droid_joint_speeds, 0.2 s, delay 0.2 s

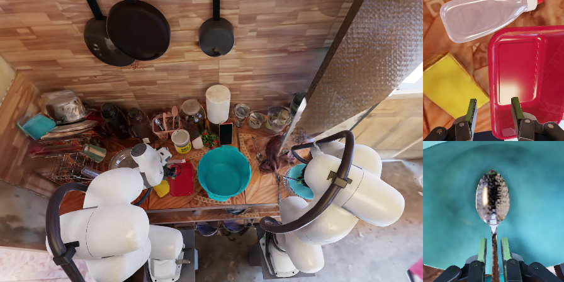R joints -87 -2 47 -158 36 138 31, 287 -440 65, 8 41 -91, -99 17 -1, 22. L joints -10 -16 12 -168 -12 152 12, 331 266 98, 1 -16 -99, 4 -99 16, 48. Camera -91 28 1210, 49 0 -87, -5 -100 -2

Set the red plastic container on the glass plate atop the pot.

[-0.06, -0.30, -0.15, 0.14, -0.08, -0.46, -0.04, 0.76, -0.14, 0.20, 0.06, 0.04, -0.31, 0.12, 0.26, 0.47]
